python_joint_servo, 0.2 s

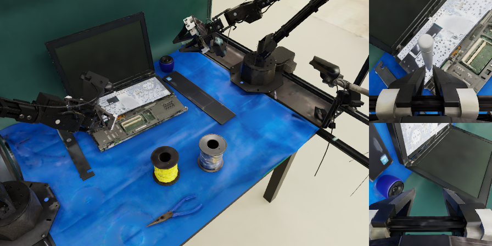R joints -52 -34 68 -79 -20 -36, 198 -233 155, 45 76 -47, 3 51 86, 45. L joints 2 -9 54 82 38 -94, 137 145 103, 62 -47 -62, -75 -58 -31, 5. Camera -537 343 747, 52 -43 -73, -63 -77 0
right.servo_j([-0.915, -0.593, 1.192, -1.381, -0.353, -0.633])
right.gripper.move(0.045)
left.servo_j([0.040, -0.153, 0.945, 1.436, 0.655, -1.645])
left.gripper.move(0.005)

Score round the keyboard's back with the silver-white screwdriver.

left.servo_j([0.073, -0.170, 0.959, 1.409, 0.674, -1.806])
left.gripper.move(0.000)
